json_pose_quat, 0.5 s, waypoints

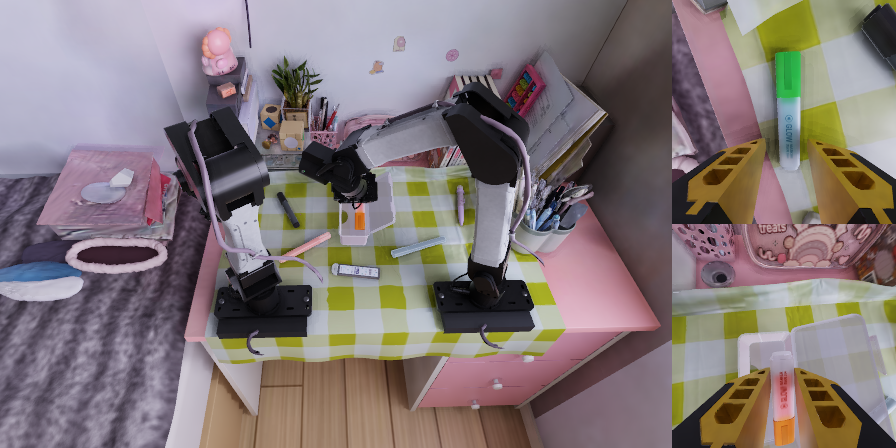R 257 16 81, 58 -21 -79, -14 -98 16, 20. L 233 325 20, 34 -10 -94, -29 -96 -1, 41. Camera -382 90 743, 63 -2 -77, -3 -100 0
{"right": {"position": [0.257, 0.016, 0.081], "rotation": [0.100, 0.945, -0.041, 0.310], "gripper": 0.020}, "left": {"position": [0.233, 0.325, 0.020], "rotation": [0.024, 0.973, -0.146, 0.179], "gripper": 0.041}}

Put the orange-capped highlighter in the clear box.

{"right": {"position": [0.259, 0.023, 0.064], "rotation": [0.115, 0.948, -0.034, 0.294], "gripper": 0.000}, "left": {"position": [0.229, 0.323, 0.012], "rotation": [0.030, 0.975, -0.141, 0.167], "gripper": 0.040}}
